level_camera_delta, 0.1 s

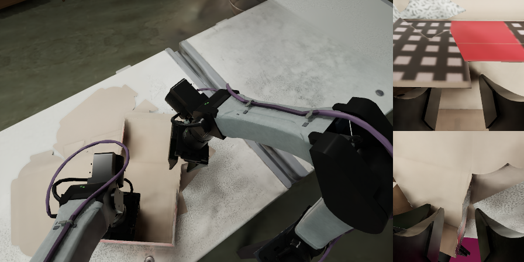R -42 622 223, -36 93 1, 93 36 -5, 43. L -160 667 94, -15 99 3, 6 -2 100, 52. Camera 685, 0 89 46, 100 0 0

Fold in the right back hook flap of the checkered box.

R505476509501500501457 L497504495498500502501
